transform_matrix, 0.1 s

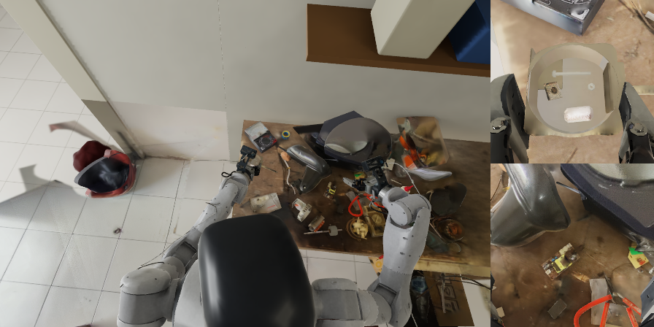R 458 -439 229, 76 33 -56, 39 -92 -1, 126. L 573 -31 69, 80 -33 -50, -38 -93 1, 76. Camera 27 9 1152, 44 0 -90, 3 -100 2
right matrix: 0.518 0.393 0.760 0.458 0.214 -0.919 0.330 -0.439 0.828 -0.009 -0.560 0.229; gripper: 0.126
left matrix: 0.467 -0.376 0.800 0.573 -0.180 -0.927 -0.330 -0.031 0.866 0.010 -0.501 0.069; gripper: 0.076

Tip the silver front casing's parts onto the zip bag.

left matrix: 0.468 -0.375 0.800 0.573 -0.180 -0.927 -0.329 -0.031 0.865 0.010 -0.501 0.069; gripper: 0.058
